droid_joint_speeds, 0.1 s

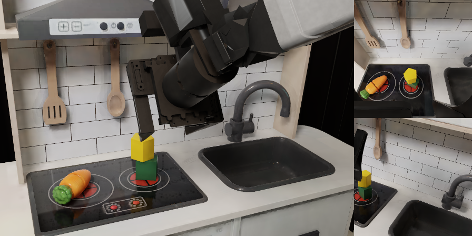R joints 26 84 53 -7 21 15, 378 127 119, 82 1 -57, 1 -100 1, 74. Camera -121 339 358, 85 -39 -37, -40 -92 4

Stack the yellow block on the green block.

done
